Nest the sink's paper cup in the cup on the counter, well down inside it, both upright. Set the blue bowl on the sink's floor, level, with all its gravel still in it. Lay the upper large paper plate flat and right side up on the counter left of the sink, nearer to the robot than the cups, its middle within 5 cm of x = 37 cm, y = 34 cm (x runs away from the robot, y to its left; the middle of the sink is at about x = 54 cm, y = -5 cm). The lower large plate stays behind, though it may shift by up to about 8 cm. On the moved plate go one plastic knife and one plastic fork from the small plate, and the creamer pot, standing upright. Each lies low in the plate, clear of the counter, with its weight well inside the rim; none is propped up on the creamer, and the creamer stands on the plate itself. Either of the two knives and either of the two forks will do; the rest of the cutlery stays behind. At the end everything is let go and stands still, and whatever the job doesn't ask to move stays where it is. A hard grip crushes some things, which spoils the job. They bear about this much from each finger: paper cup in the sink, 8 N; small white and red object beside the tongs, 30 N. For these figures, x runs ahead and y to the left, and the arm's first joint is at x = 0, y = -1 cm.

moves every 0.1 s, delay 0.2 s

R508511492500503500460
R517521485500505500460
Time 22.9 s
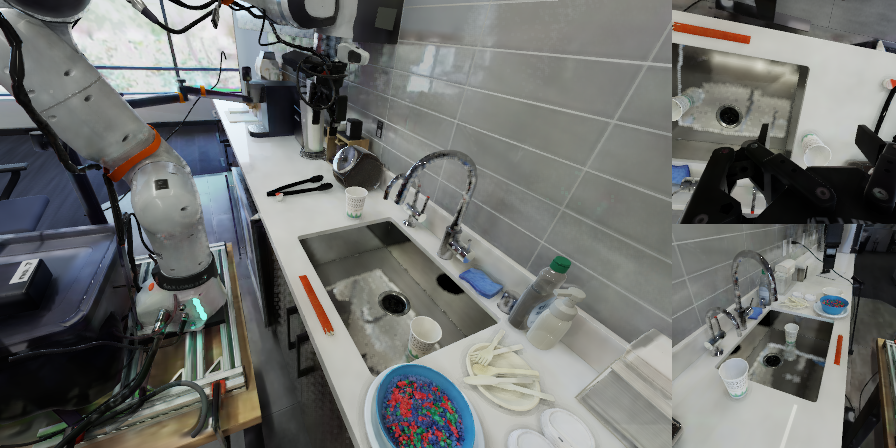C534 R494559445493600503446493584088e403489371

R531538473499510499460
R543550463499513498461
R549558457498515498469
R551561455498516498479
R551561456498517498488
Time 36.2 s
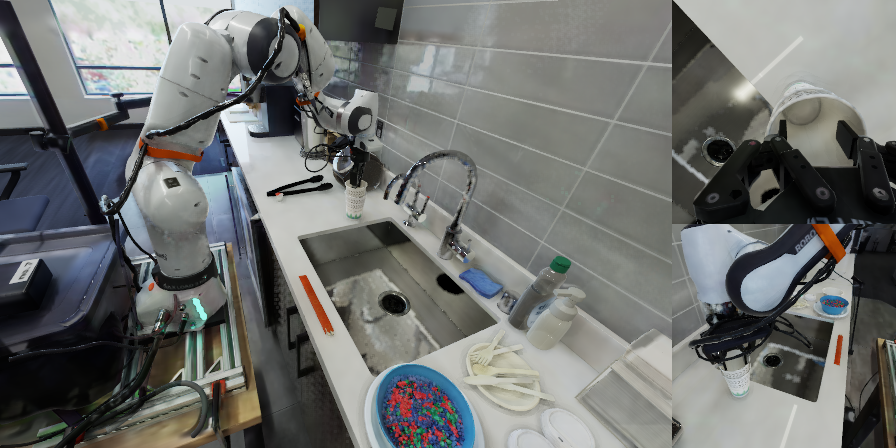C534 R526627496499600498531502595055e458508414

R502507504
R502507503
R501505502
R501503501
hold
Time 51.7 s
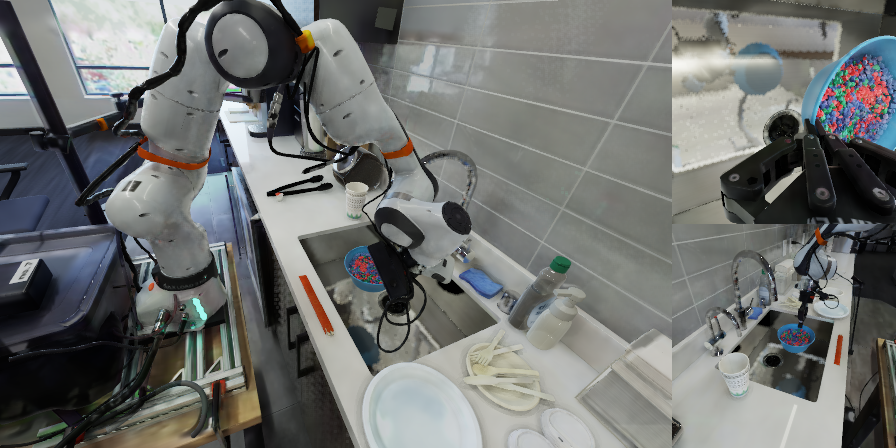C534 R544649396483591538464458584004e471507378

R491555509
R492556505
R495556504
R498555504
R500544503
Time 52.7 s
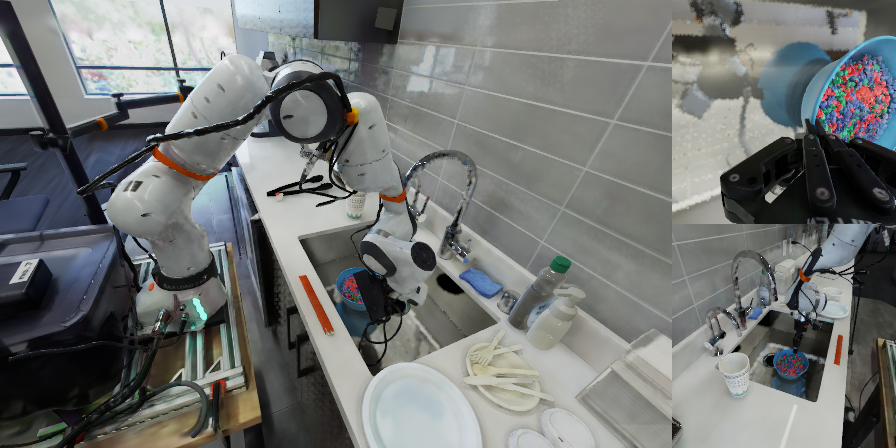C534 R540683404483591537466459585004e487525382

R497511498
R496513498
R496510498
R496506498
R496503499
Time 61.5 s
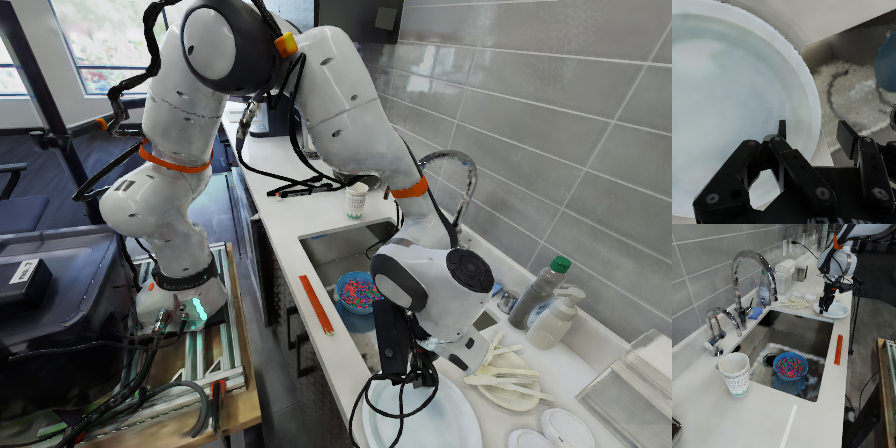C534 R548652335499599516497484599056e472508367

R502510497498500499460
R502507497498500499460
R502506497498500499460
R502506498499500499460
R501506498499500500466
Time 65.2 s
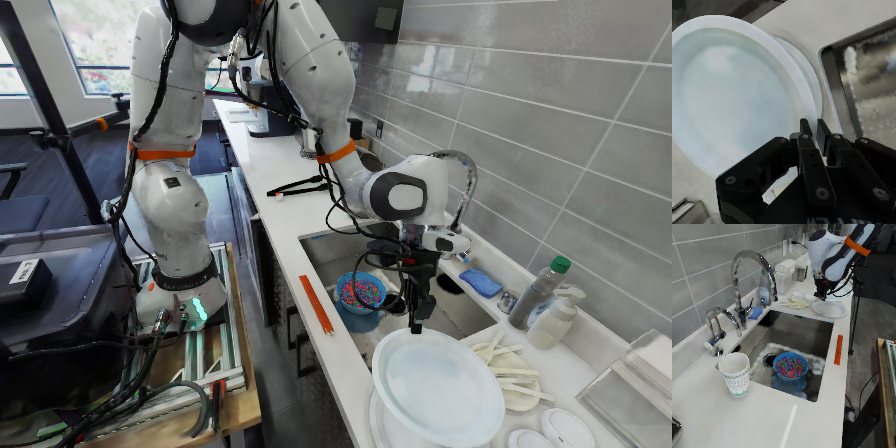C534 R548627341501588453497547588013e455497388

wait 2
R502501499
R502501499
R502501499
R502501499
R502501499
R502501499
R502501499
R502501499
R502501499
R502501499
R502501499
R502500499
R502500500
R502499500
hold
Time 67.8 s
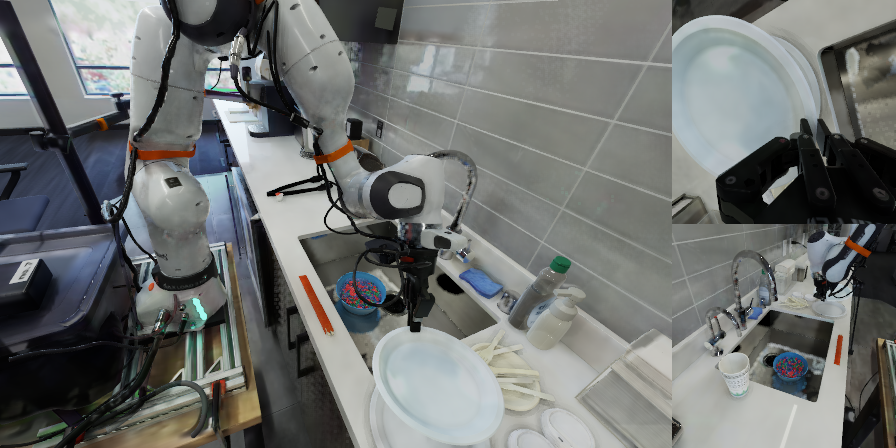C534 R547628343502587451494549587012e454497388

R443501578507485500490
R440499577507485501490
R439498575506485501490
R439497573505486502490
R441497572504486502490
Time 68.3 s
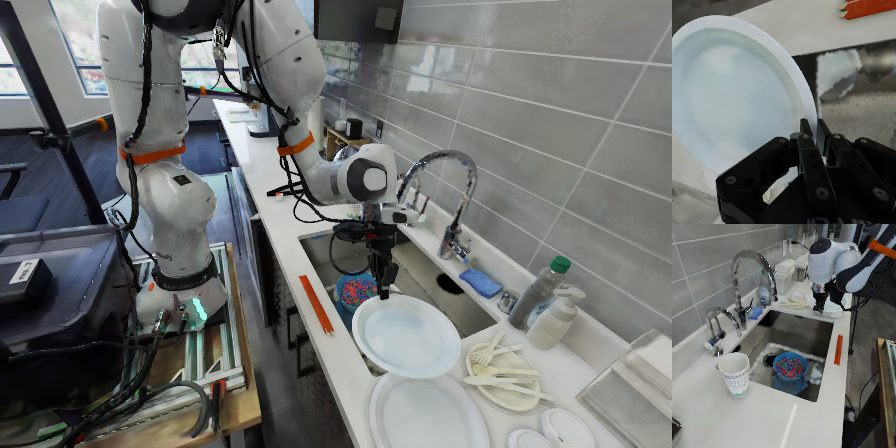C534 R534631368512588454477548585012e444492384

R442497570504486502490
R443497568503485501490
R444497566502485501490
R444497565501485501490
R445497564501486501490
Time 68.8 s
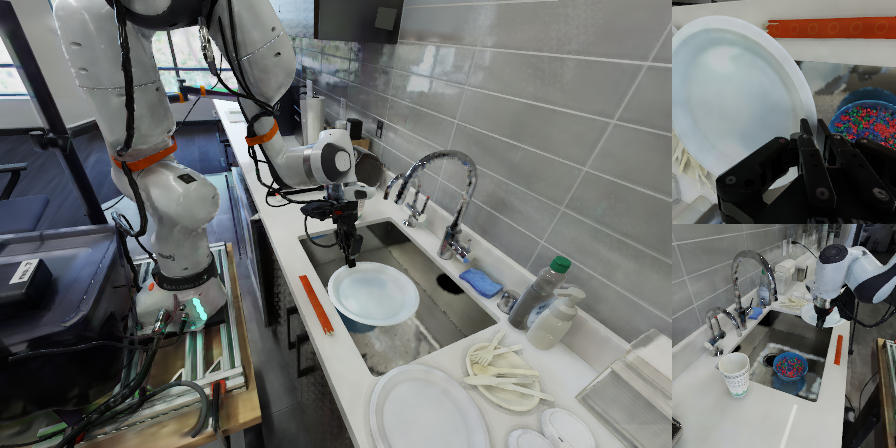C534 R516633397519590461459543581012e434489378

R445498564501486501490
R445499563501487501490
R445499562501487501490
R446500562500487502490
R447501561500487502490
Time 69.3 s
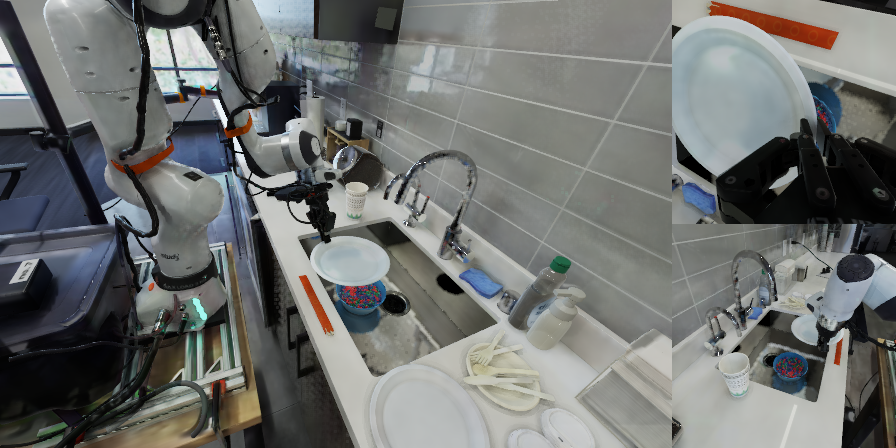C534 R498634424526591469443541571012e430489380

R450502562499487501490
R453503563499486501490
R454505565499486501490
R455506566499487501490
R455507568499487501490
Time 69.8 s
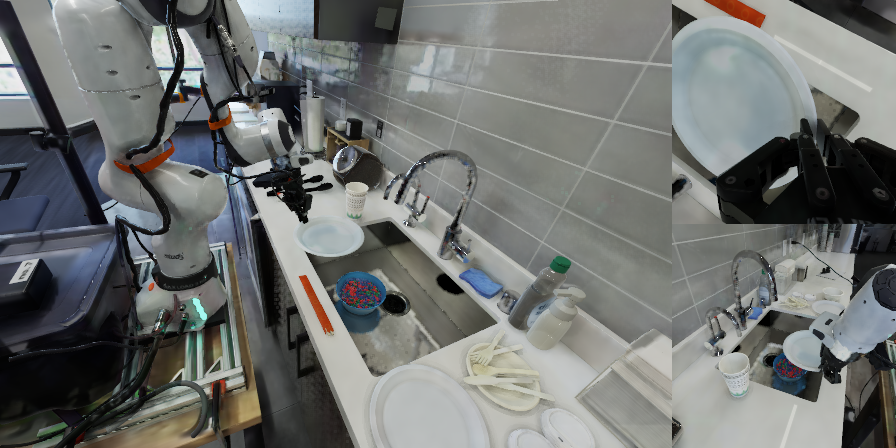C534 R478634451531592478428538558012e427489388

R455508569499486501490
R455508569499486501490
R455509569499486501490
R456509568499486501490
R456509568498485501490
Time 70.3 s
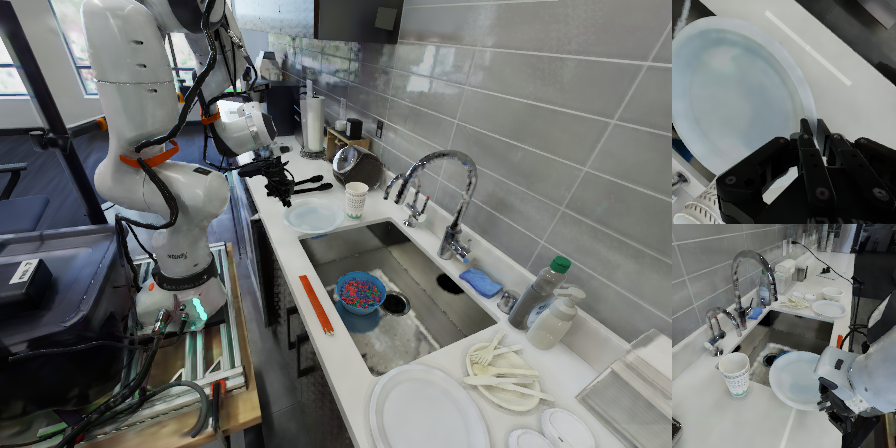C534 R462635474534593486419537546012e426491400

R464515556498488501490
R472521543497490501490
R484529524496494501490
R493535512496497500490
R497531505497498500490
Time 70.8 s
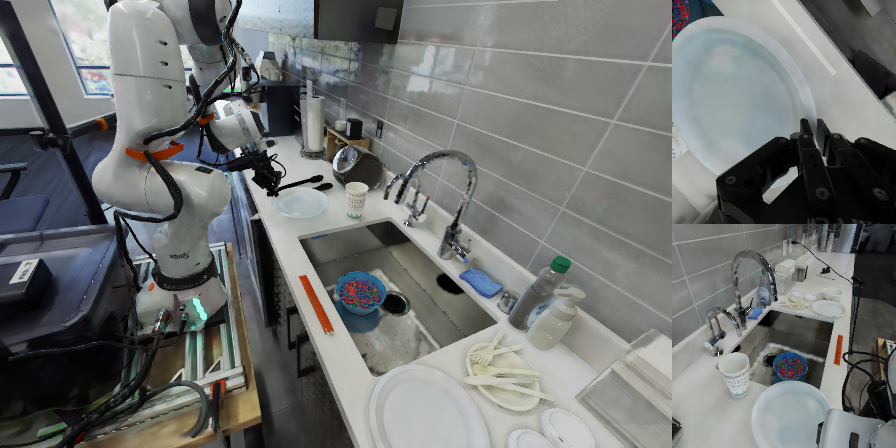C534 R447640497535593493413536533012e424497415

R499525504
R500519503
R501514503
R501512502
R501512502
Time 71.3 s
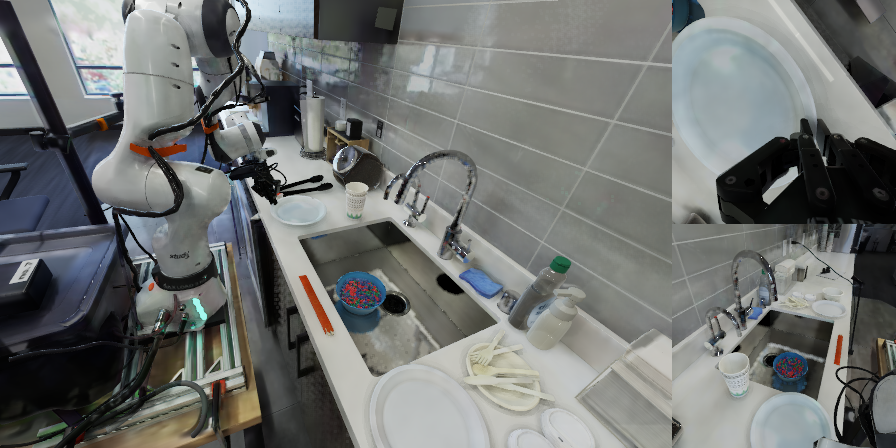C534 R446649498535593490412536530012e424502423

R501509502
R501506501
R501503501
hold
hold
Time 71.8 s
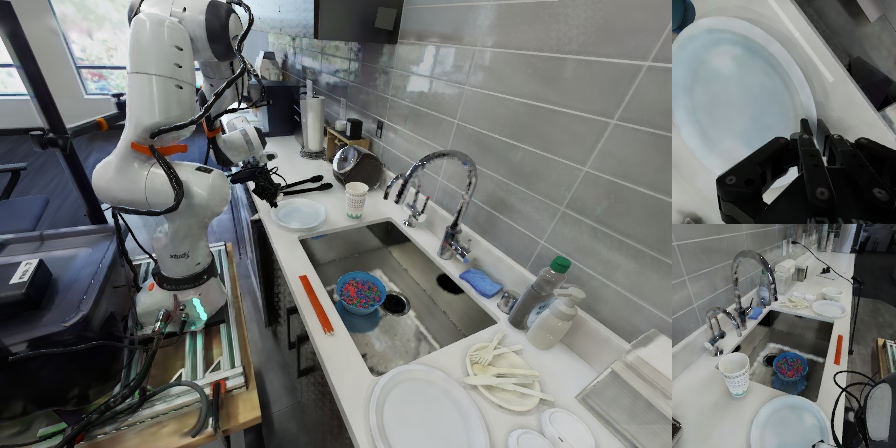C534 R447652498535593490412536530012e424504425

hold
hold
hold
hold
hold
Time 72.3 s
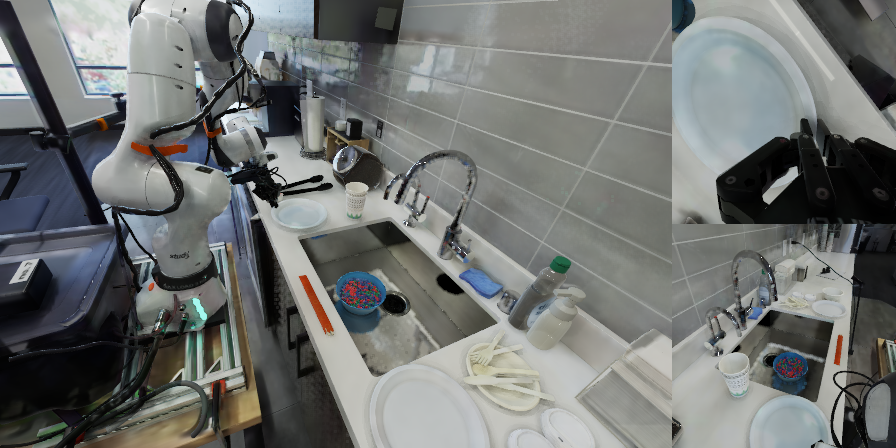C534 R447652498535593491412536530012e424504425

hold
R500500500500500500518
R500500500500500500518
R500500500500500500518
R500500500500500500510
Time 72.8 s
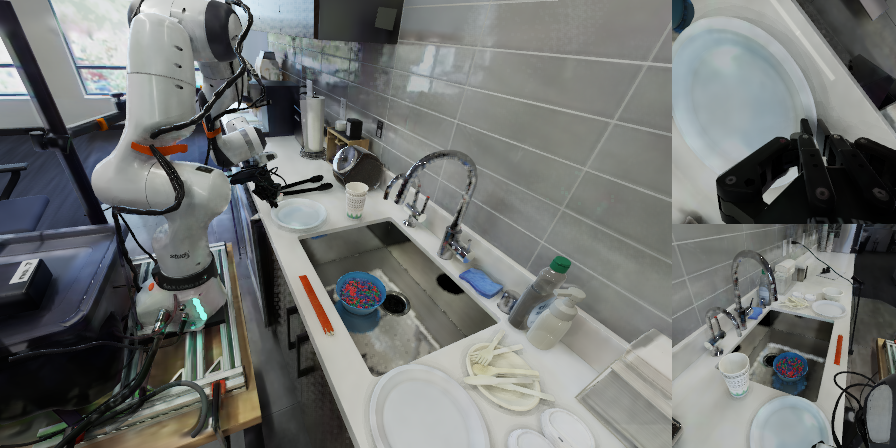C534 R447652498536593491412537530016e424504425

hold
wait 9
R496489501
R492479502
R489467502
R487457500
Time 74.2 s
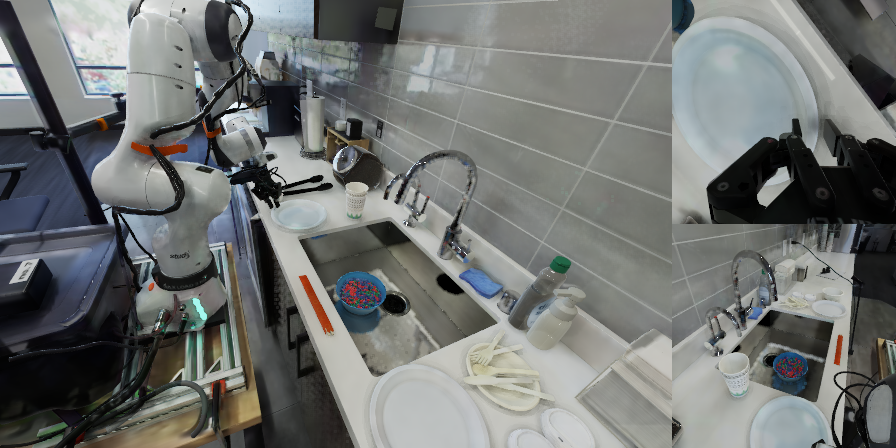C534 R447652499536593491412537530030e424504425

R489441495
R493429490
R514438469499504502489
R533452447500508503489
R550473427500511505492
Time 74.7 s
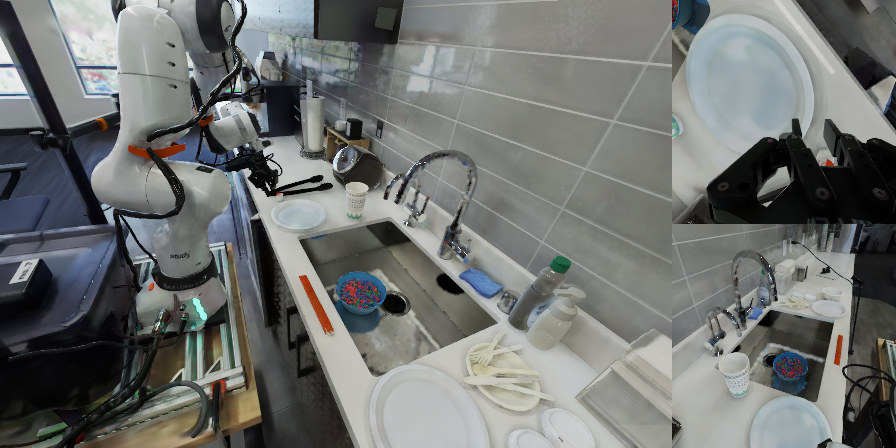C534 R444638502536593493413537532029e423499417

R560487415500512505500
R560494414501512506500
R557496417503512506500
R554496420504511506500
R554495422505511505500
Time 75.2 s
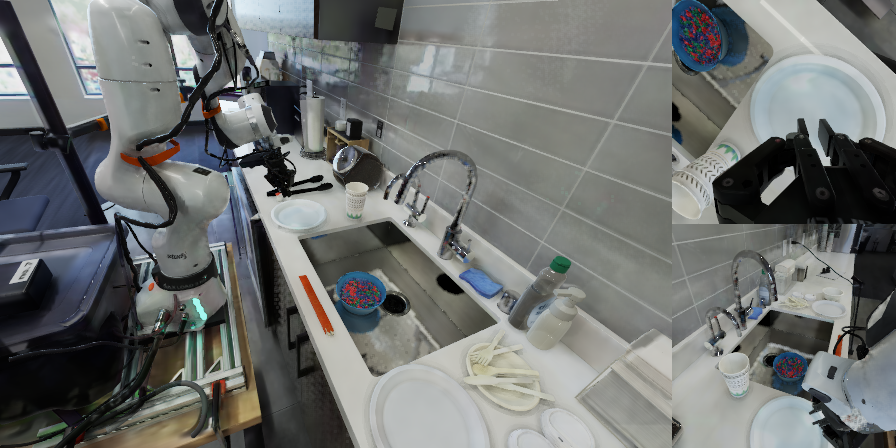C534 R465631480533594488418534546019e426492400

R555494423505511504500
R555494424505511504500
R555494426505511504500
R555495427505510504500
R555496428505510504500
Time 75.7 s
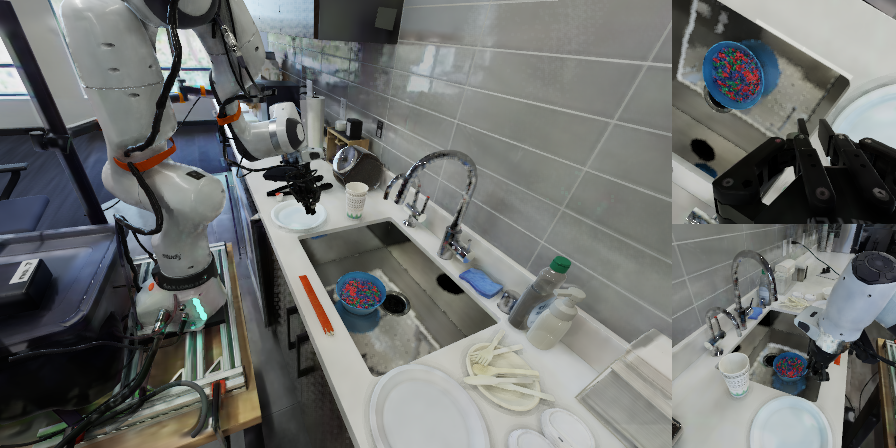C534 R489631453525596487427528562019e429489388

R555497429505510503500
R554497430505511503500
R554498432505511504500
R556499433505512504500
R560500434504512504500
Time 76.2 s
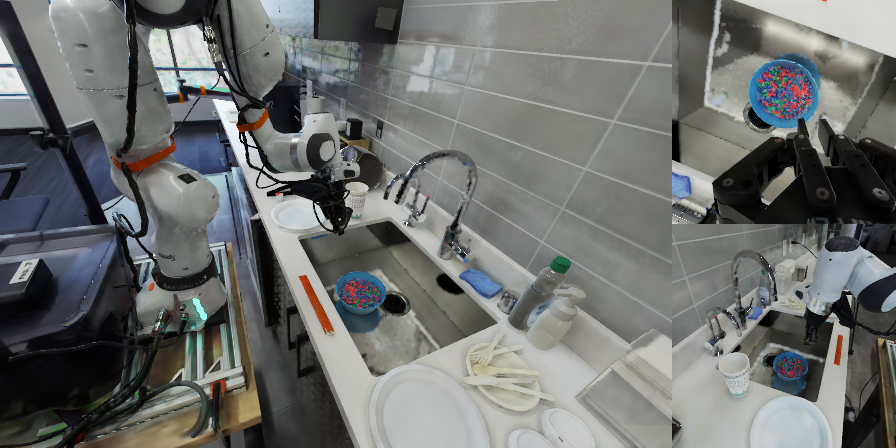C534 R512631427520597488438522575019e433489381

R564502434504512504500
R566504434503511504500
R567506434503511503500
R568507434502511503500
R568507434502511503500
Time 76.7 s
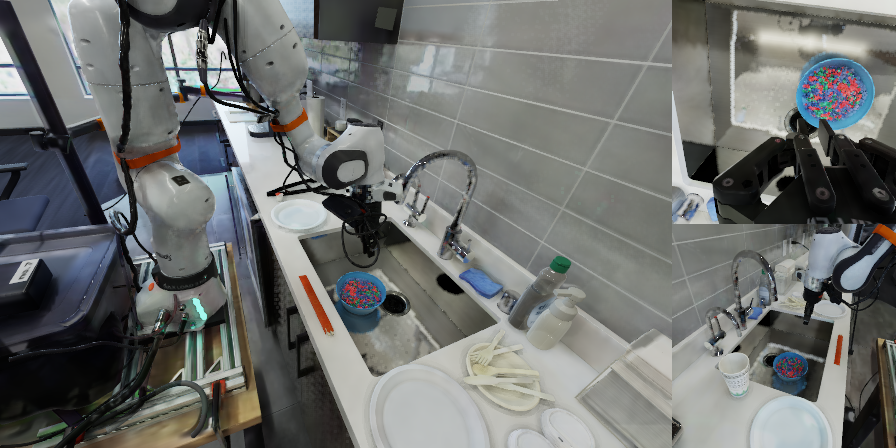C534 R533630401514599492452514587019e439491381

R567508433502511504500
R566508434502511506500
R566508436503511506500
R567509439504511506500
R568509440505511506500
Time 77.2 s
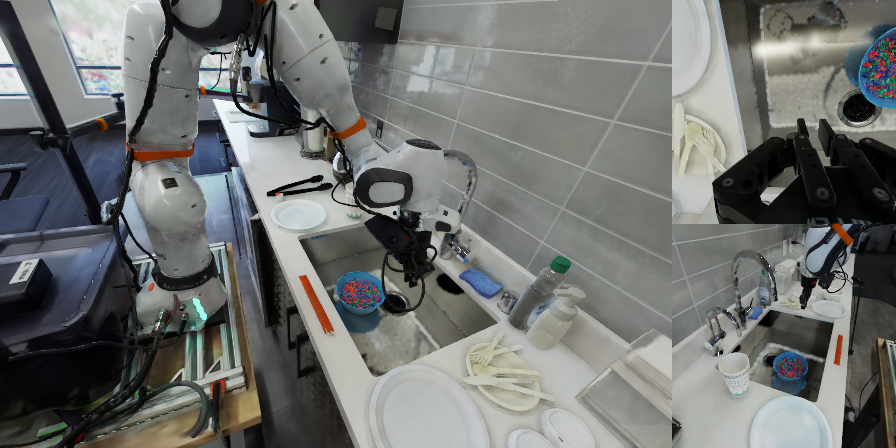C534 R557630375511599492468511594019e455497388

R568510440506511506500
R570511440506511506500
R571511441507511506500
R572512441507510505500
R567517448507509505500
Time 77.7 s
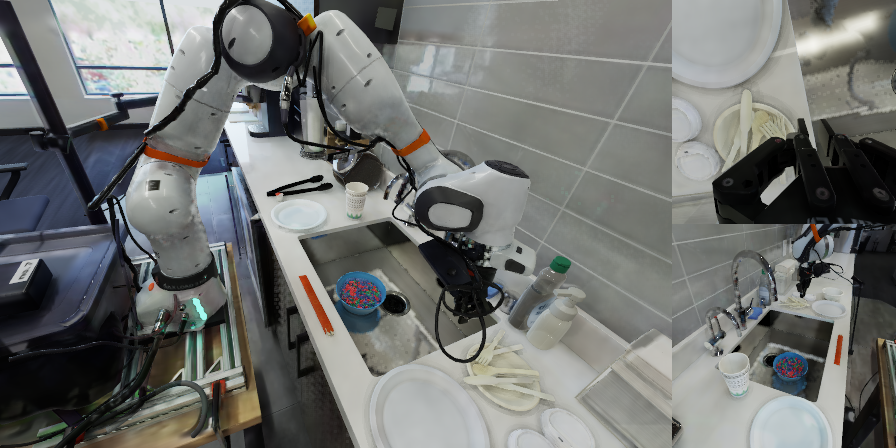C534 R579630349505600493485508599019e474511386

R563523453507509504500
R546535472507506503500
R531545488506504502500
R518543501506502501500
R511535508505501501500
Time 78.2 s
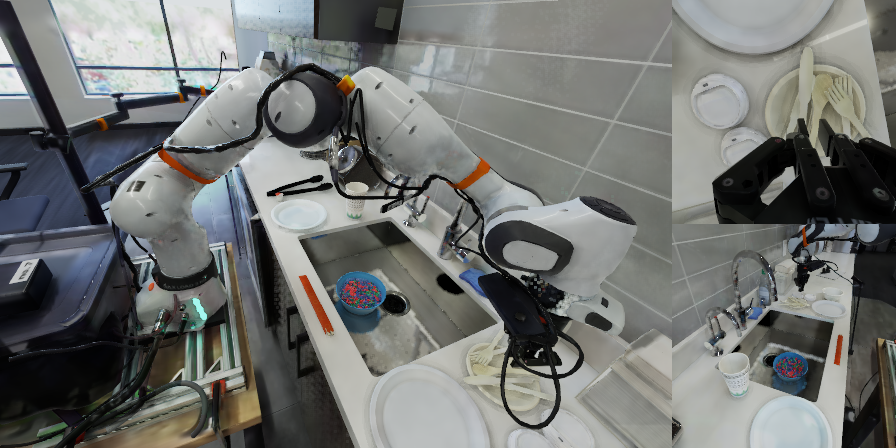C534 R598636329501600495497505600019e491532375

R509519509505500500500
R508506507505501499500
R507500505506501498500
R505498504506501498500
R504499504506501499500
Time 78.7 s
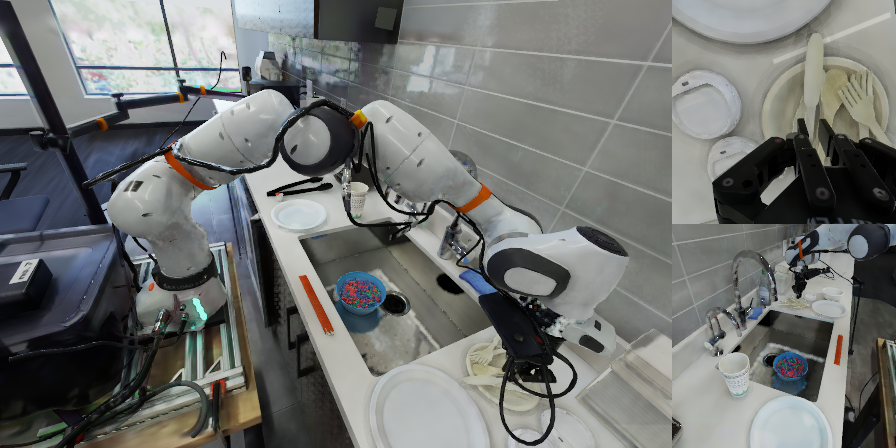C534 R601646329498600495497505600019e495542373

R503500504506501499500
R502500503505500500500
R500501502504500500500
R500501502
R499501502
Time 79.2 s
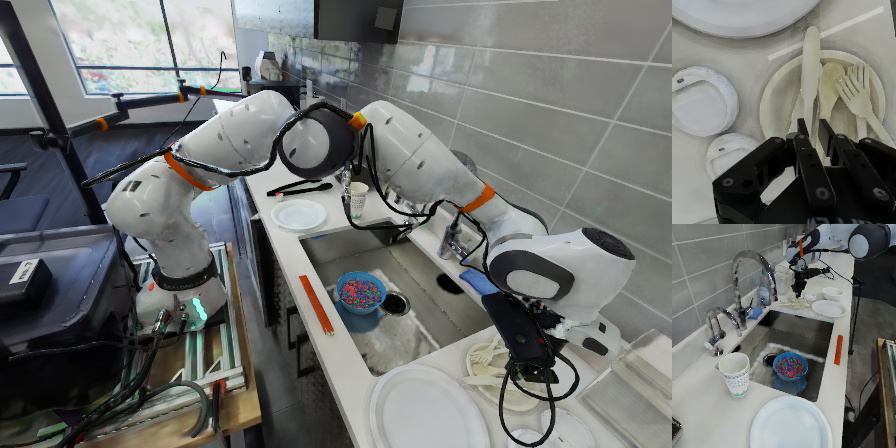C534 R602646329500600499499501600019e495542371

R499501502
hold
hold
hold
hold
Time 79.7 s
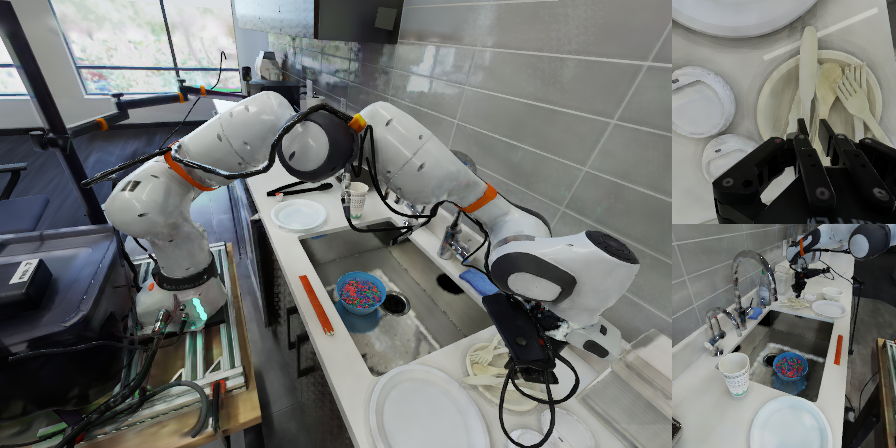C534 R602646330500600501498499600019e495543370

R498503498499499500500
R496507496499498500500
R496511495
R496514495
R497515495
R499516496
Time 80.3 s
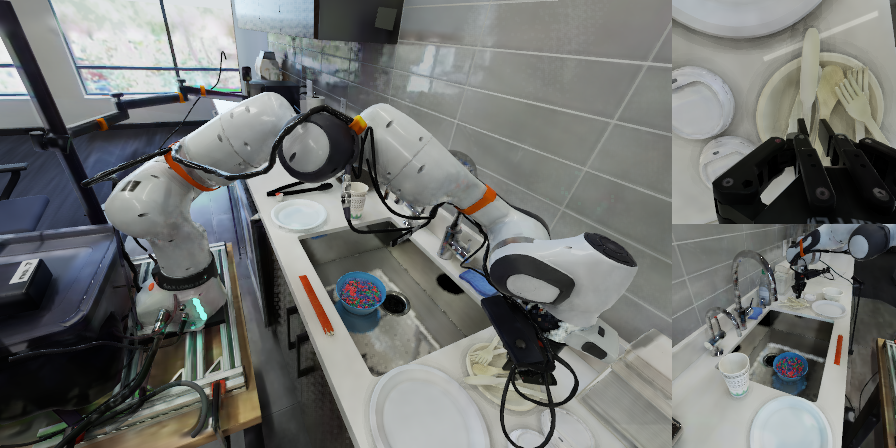C534 R601648330499600501496499600019e495543370

R501511496
R502507496
R503503497
R504501497
R504500497
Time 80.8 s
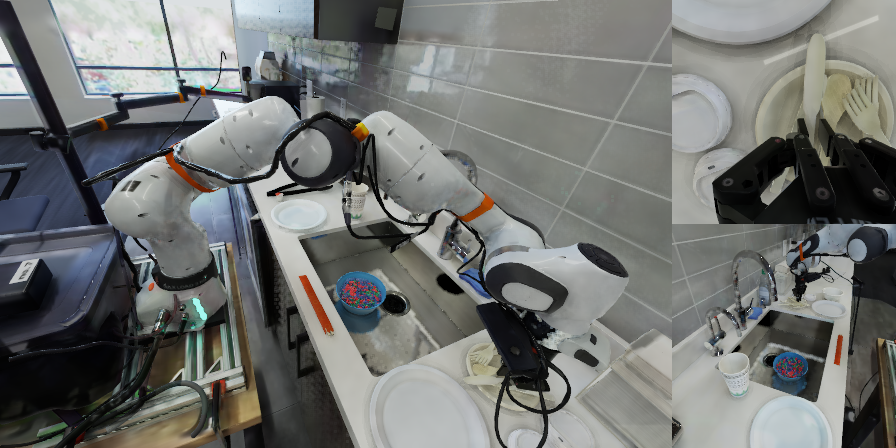C534 R600652329498600501496499600019e496545370

R502501498
hold
hold
R498500500
hold
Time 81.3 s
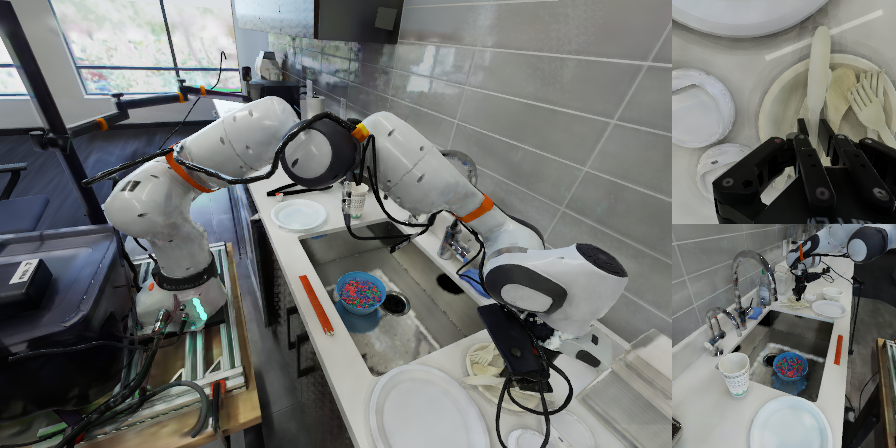C534 R601652329500600500496500600019e496545370

R499498501
R499498501
R499498501
R499498501
R499498501
R499498501
R499498501
R499498501
R498498500
R498499500
R499499500500500501481
R499500500500500501481
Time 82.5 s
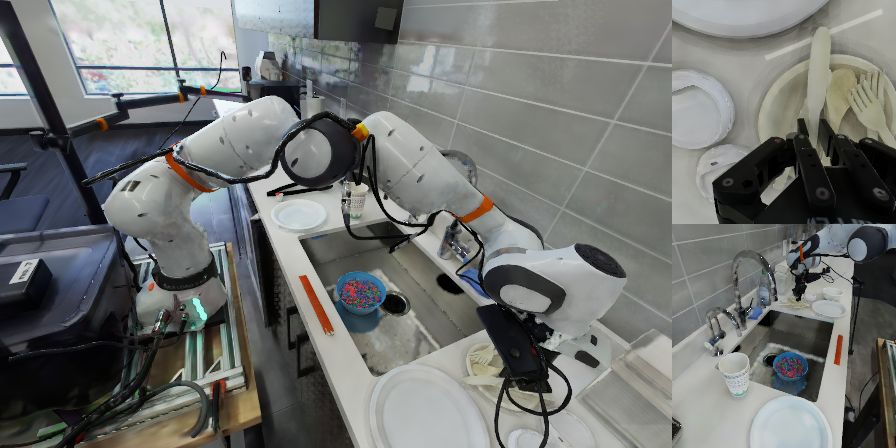C534 R601652329500600500496500600019e496545370

R499500500500500501484
R499500500500500501492
R499500500500500501492
R499500500500500501492
hold
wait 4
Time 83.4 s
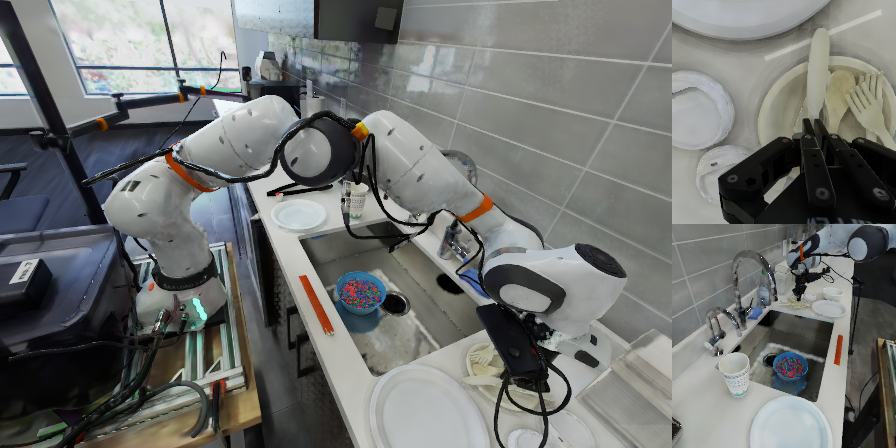C534 R601652329500600500496500600008e496545370

R501495499
R501490500
R497480504
R493472507
R487466512
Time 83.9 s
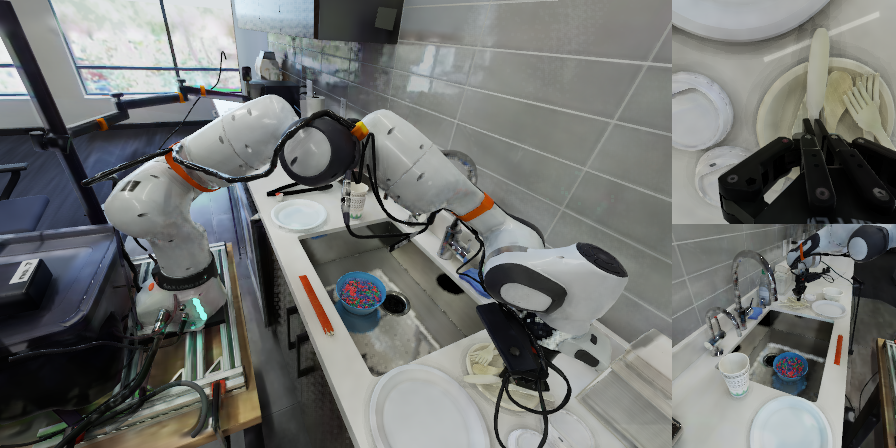C534 R601651329499600501496499600008e495544370

R481464516
R482474514
R484484510
R487494504
R489500499
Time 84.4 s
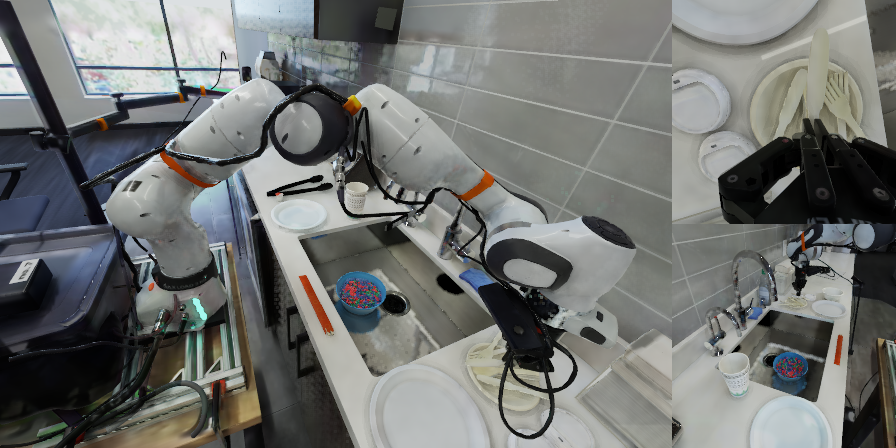C534 R599640333500600502495498600008e493536372

R492502497497501500492
R494501497497501500492
R497499498
R500498499
R502498499
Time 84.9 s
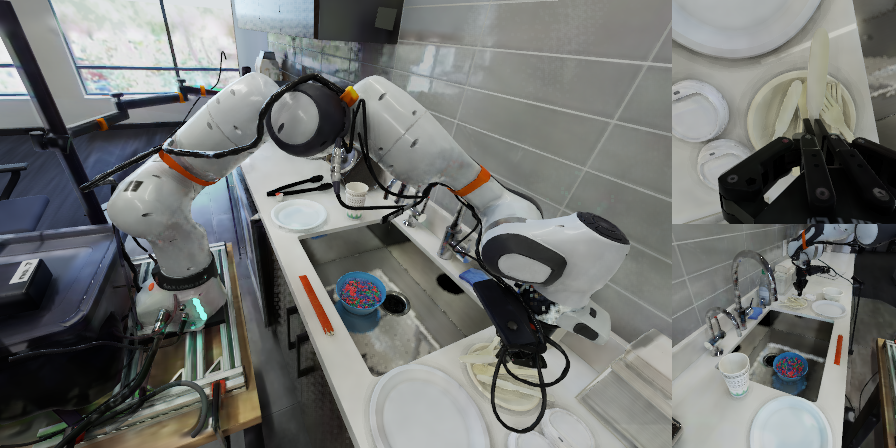C534 R596640334498600501495499600008e491533373

R502499499
R502500499
hold
hold
hold
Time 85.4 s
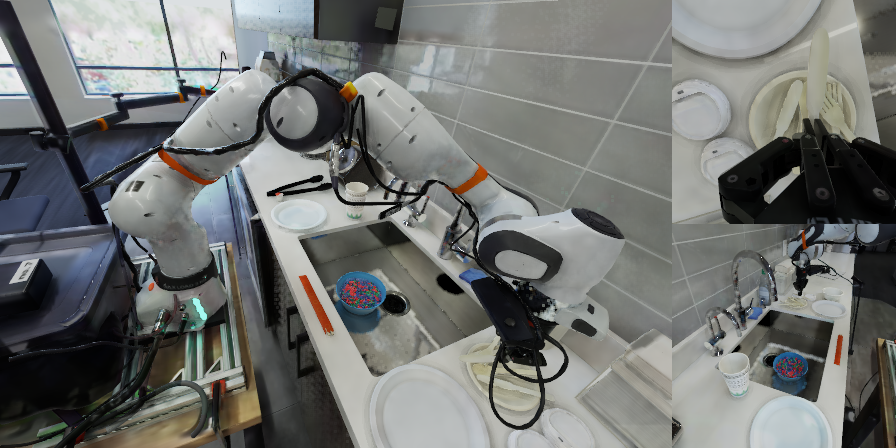C534 R596639334500600500495500600008e491531375

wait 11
R490501512500498500492
R478501525500497500492
R460500546500494500492
R443497563501492500492
R430494574502490500492
R422491578502490500492
R417490576502490500492
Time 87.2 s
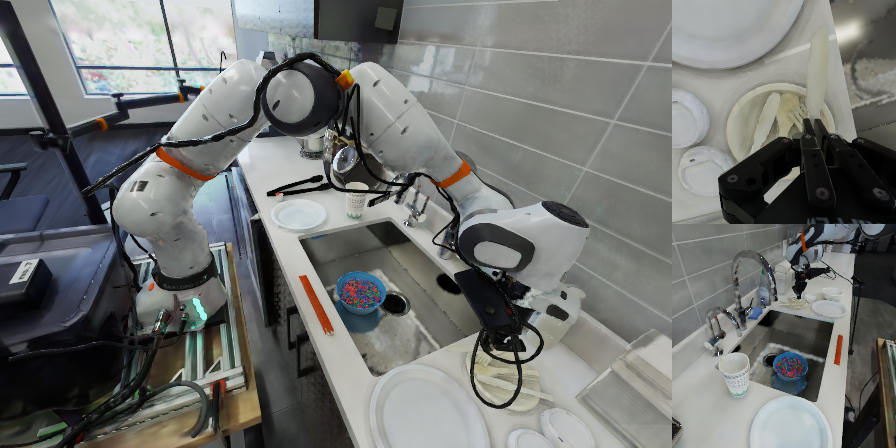C534 R590641344500600498491502600008e487525380

R416490574502490500492
R416491572503490500492
R417491571503491500492
R419491569502491500492
R421491568502491499492
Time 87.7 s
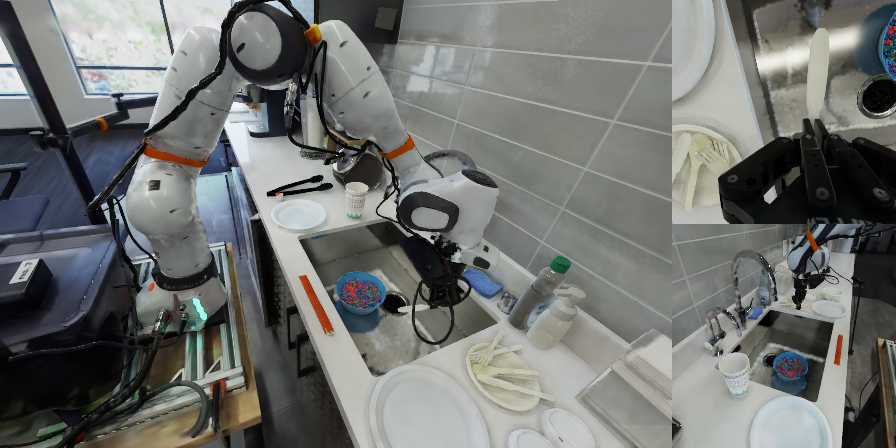C534 R564641374499600498476501597008e469507389

R423491569502491499492
R424492569502492499492
R427492568502492499492
R429492568502492499492
R432492568502492499492
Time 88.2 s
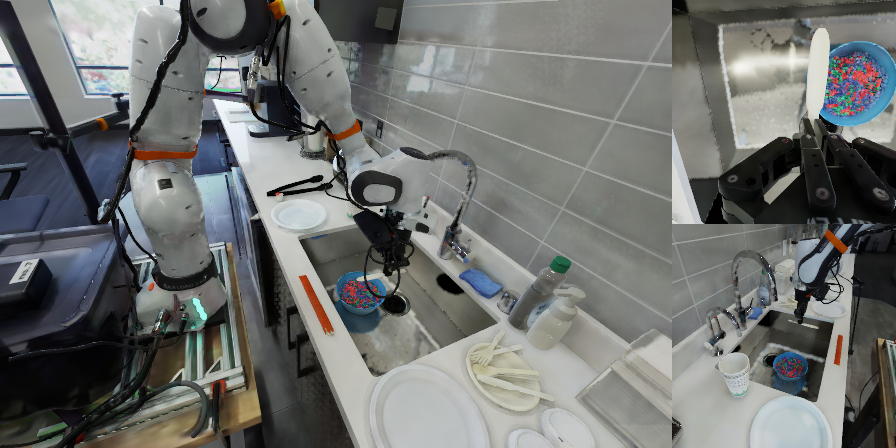C534 R542640398499600498465502594008e455498391

R435492568502492499492
R438493569502492499492
R440493570502492500492
R443494570502492500492
R446494570501492500492
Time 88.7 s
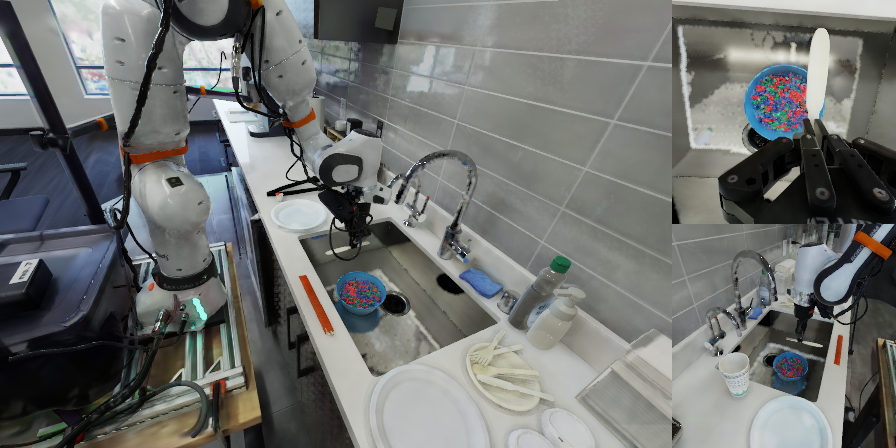C534 R519639427500600498454501589008e443493392

R449495571501492500492
R451496571501492500492
R454496573500492500492
R457497575500492500492
R459500575499492500492
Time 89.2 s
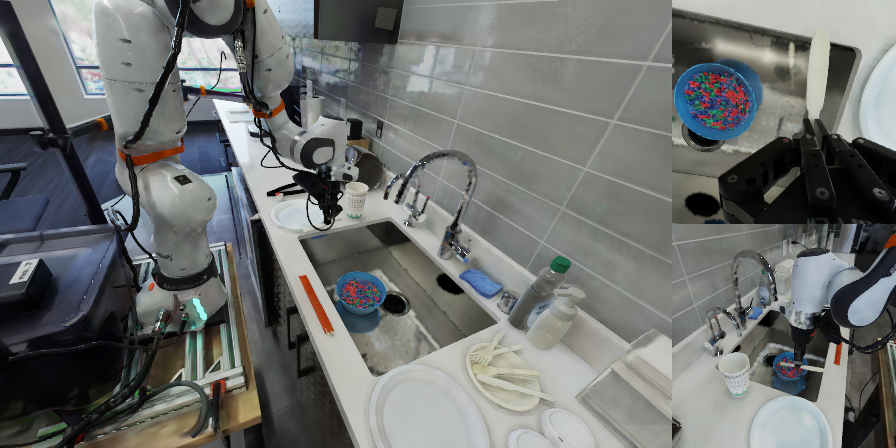C534 R498638456500600500443500582008e438492396

R459503575498492501492
R467514562497494502492
R475524549497495502492
R489537528496498502492
R498545513496499502492
